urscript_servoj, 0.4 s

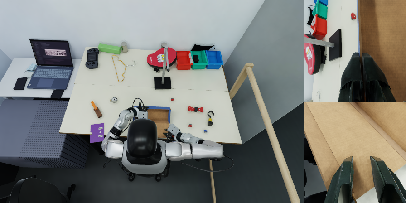R joints -2 -91 60 -31 44 -17 7, 174 -113 58, 43 73 -53, 86 -51 0, 22. L joints -19 26 -24 -19 34 6 -52, 316 6 99, 54 -70 -46, -64 1 -76, 2. Camera -186 -34 1072, 49 1 -87, 3 -100 1
servoj([-0.0382, -1.5919, 1.0460, -0.5492, 0.7766, -0.2919, 0.1301]) # right
rq_move(187) # right
servoj([-0.3284, 0.4608, -0.4117, -0.3247, 0.5914, 0.1092, -0.9111]) # left
rq_move(247) # left

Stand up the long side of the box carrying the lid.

servoj([-0.0557, -1.6573, 1.0317, -0.4830, 0.7748, -0.3822, 0.3191]) # right
servoj([-0.5352, 0.4067, -0.3953, -0.0837, 0.4264, 0.2391, -1.1330]) # left
rq_move(255) # left
